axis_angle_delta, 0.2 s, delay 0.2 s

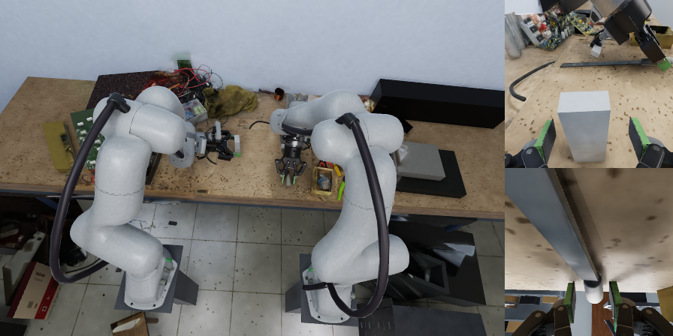R 391 -183 15, -67 4 -74, -1 -100 -5, 43. L 529 43 56, 18 -93 -33, -98 -18 -1, 87. Camera -175 -32 1109, 49 1 -87, 6 -100 2

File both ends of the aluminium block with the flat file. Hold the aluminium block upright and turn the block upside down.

right position: 0.2 0.0 0.2; rotation: -0.24 -0.76 0.60 0.1; gripper: 4.3
left position: -0.1 0.2 0.0; rotation: 0.66 0.12 0.75 0.6
